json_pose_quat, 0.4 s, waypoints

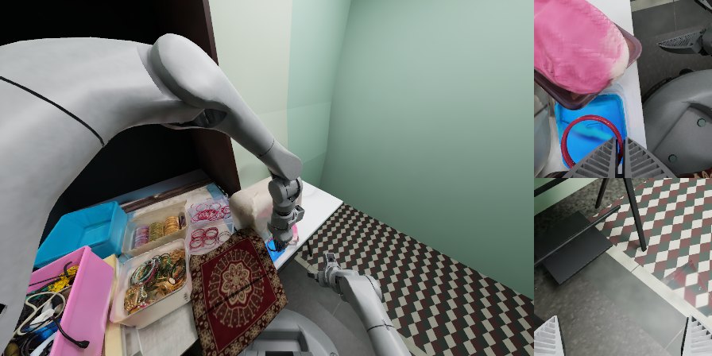R 430 -236 -200, 48 -2 -88, 0 -100 2, 119. L 413 -9 57, 5 4 -100, -81 -58 -6, 5. Base. Camera 48 26 651, 84 2 -55, 1 -100 -2
{"right": {"position": [0.430, -0.236, -0.200], "rotation": [0.010, 0.969, 0.003, 0.249], "gripper": 0.119}, "left": {"position": [0.413, -0.009, 0.057], "rotation": [0.026, -0.888, 0.458, -0.013], "gripper": 0.005}, "base": [0.000, 0.000, 0.000]}

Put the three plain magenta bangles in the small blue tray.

{"right": {"position": [0.429, -0.236, -0.200]}, "left": {"position": [0.418, -0.008, 0.035], "rotation": [0.025, -0.888, 0.459, -0.015], "gripper": 0.002}}
